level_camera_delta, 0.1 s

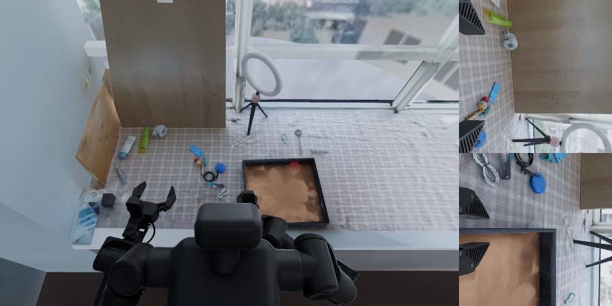R 96 1172 507, -2 62 78, 100 -1 4, 33. L -262 1022 499, 17 26 95, 98 -1 -17, 108. Camera 1215, 1 85 53, 100 -2 0

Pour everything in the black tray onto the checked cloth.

R497461499499499501501 L500500500
